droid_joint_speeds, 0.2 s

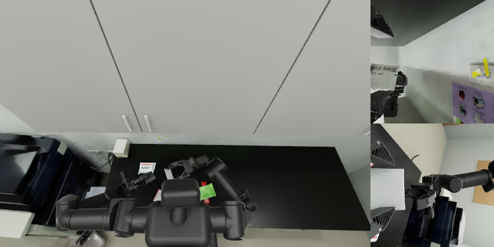R joints -15 -27 32 -112 -13 12 75, 292 87 231, -32 91 -27, 92 37 13, 70. L joints 3 86 -53 -115 127 6 -53, 300 190 191, 54 -84 5, -6 2 100, 87. Camera -97 -40 1403, 55 3 -83, 2 -100 -1

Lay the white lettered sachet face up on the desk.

[-0.12, 0.42, 0.06, 0.79, -0.10, -0.83, 0.24, 0.45, -0.14, -0.57, 0.01, 0.60, -0.77, 0.14, -0.92, 0.20]
